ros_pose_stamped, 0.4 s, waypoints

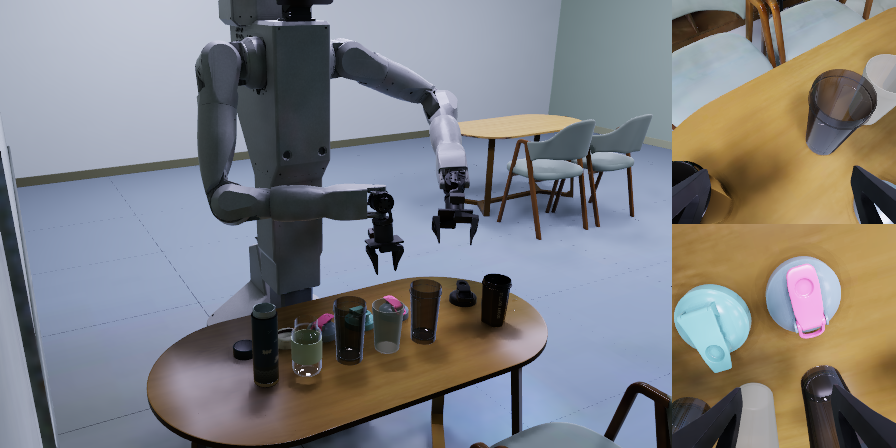R 417 129 167, 9 5 -100, 26 96 7, 55. L 513 306 259, 67 -47 -58, -58 -82 0, 88. Base. Head 0 64. Camera 1854 -801 932, -83 44 -34, 47 88 0
right_pose: {position: {x: 0.4171, y: 0.1292, z: 0.1672}, orientation: {x: 0.131, y: 0.990, z: 0.029, w: 0.041}}
right_gripper: {position: 0.0549}
left_pose: {position: {x: 0.5126, y: 0.3058, z: 0.2592}, orientation: {x: 0.846, y: -0.269, z: 0.440, w: 0.137}}
left_gripper: {position: 0.0885}
base: {forward: 0.0000, left: 0.0000, turn_left: 0.000}
head: {pan: 0.000, tilt: 1.125}

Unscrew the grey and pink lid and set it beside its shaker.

right_pose: {position: {x: 0.4058, y: 0.1065, z: 0.1974}, orientation: {x: 0.215, y: 0.974, z: 0.049, w: 0.055}}
right_gripper: {position: 0.0565}
left_pose: {position: {x: 0.5126, y: 0.3056, z: 0.2590}, orientation: {x: 0.846, y: -0.269, z: 0.439, w: 0.137}}
left_gripper: {position: 0.0900}
base: {forward: 0.0001, left: 0.0000, turn_left: 0.000}
head: {pan: 0.000, tilt: 1.126}
